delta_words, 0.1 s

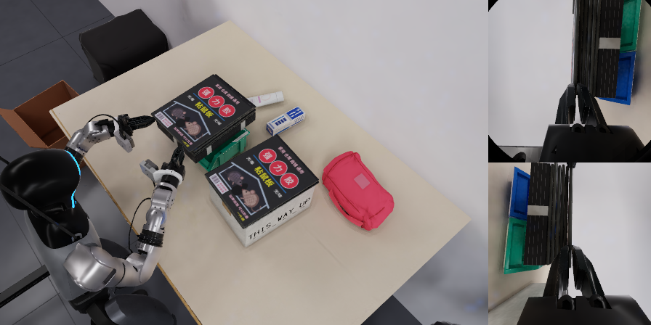R -178 996 700, 19 1 98, -1 -100 1, 4. L -276 997 808, 96 0 28, 0 100 -1, 4. Camera 1151, 0 84 55, 100 0 0

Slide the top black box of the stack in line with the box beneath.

R right 8 away 6 tipleft 1 close 1 L right 4 away 9 ccw 3 tipleft 1 close 1
